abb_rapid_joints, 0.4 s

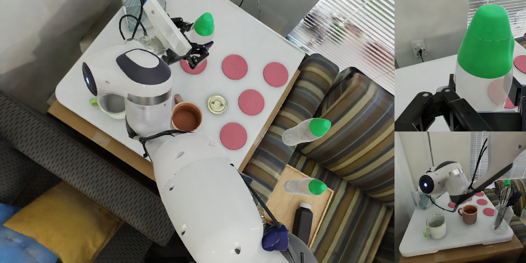R joints 18 70 3 -56 -82 115 -61, 839 94 167, 55 -74 -38, -80 -59 0, 61. Camera 456 216 852, 17 -15 -97, -2 -99 14
MoveAbsJ [18.2,70.0,3.4,-56.1,-82.0,115.1,-60.5], vmax, fine, tool0;
g_MoveTo 61.1;

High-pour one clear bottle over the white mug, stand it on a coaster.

MoveAbsJ [18.3,71.9,3.2,-54.5,-82.3,115.3,-60.2], vmax, fine, tool0;
g_MoveTo 21.1;
